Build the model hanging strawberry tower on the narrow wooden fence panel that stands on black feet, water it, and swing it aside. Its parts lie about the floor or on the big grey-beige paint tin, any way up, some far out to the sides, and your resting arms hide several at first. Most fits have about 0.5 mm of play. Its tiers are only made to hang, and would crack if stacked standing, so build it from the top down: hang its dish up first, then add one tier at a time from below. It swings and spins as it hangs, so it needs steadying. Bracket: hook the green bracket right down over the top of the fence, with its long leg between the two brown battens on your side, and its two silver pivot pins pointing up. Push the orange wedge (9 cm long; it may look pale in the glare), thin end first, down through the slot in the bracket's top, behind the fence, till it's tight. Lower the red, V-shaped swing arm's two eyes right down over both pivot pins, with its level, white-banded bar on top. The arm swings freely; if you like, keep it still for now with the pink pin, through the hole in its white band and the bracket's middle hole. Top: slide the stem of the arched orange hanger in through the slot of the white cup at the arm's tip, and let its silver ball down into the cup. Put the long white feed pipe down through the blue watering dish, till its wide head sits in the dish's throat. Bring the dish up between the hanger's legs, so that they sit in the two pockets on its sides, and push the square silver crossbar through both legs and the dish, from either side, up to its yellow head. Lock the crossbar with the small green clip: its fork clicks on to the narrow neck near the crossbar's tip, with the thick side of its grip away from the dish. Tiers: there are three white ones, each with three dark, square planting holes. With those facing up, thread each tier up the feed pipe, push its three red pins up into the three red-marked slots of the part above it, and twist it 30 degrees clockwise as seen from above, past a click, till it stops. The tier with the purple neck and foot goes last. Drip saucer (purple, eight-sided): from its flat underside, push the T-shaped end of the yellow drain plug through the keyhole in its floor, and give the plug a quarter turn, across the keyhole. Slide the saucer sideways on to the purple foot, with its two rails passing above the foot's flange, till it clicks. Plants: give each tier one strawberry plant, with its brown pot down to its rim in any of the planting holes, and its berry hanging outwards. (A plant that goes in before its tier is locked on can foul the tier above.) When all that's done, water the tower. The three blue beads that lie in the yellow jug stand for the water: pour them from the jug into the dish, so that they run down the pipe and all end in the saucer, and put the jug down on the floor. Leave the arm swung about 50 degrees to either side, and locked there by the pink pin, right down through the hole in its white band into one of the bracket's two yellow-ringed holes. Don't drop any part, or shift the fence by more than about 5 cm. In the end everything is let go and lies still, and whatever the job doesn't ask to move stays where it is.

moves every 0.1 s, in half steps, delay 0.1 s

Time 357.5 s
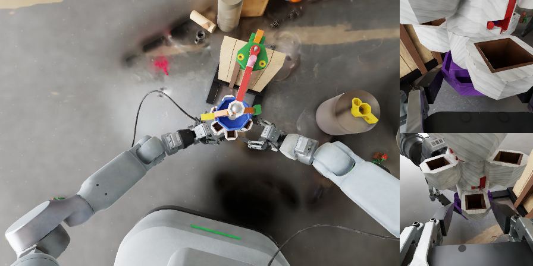C586 R524703267421551535542501591060e622602189 L516715274587535535538501407083e403631196

R500492508
R501492510
R520478499
R542466487
R557456488
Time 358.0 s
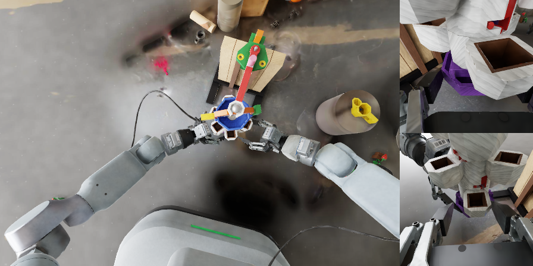C586 R526702265421551535541501591060e623601187 L516715274587535535537501407083e403631196

R553452490
R551456489508504508487
R553462489516508514487
R559476481514510513491
R567484479509510510500
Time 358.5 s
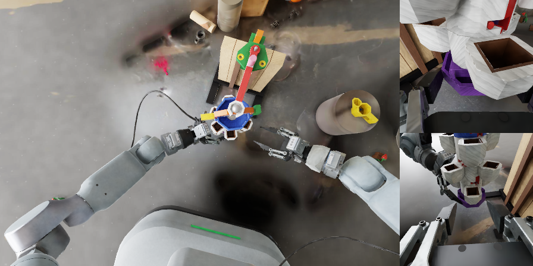C586 R538694260419544539543499590050e629594178 L516715274587535536538501407083e403631196

R568480485509512510500e509494448
R568482483508514508500e506498445
R567486481508514506500
R567488481508514506500
R568490483506516507500
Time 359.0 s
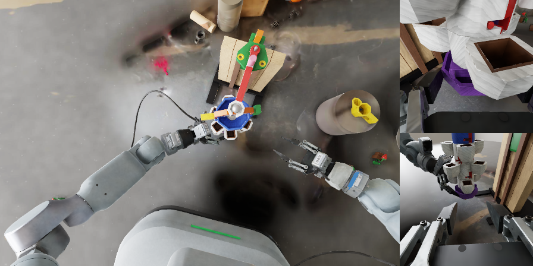C586 R555691252421534550552497585049e632592165 L516715274587535536538501407083e403631196

R569494480503518505500
R569494480503518505500e498502443
R569496478503518503500e488516421
R574498481503520503500
R574498483503522503500
